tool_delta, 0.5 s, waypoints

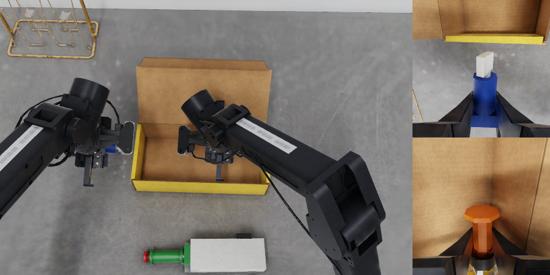R 45 820 402, 4 94 34, 5 -34 94, 22. L -212 745 359, 0 95 32, -4 32 -95, 26. Camera 853, 1 89 45, 100 -1 0

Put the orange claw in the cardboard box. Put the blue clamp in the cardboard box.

R501501503499501500478 L500500500500500500474
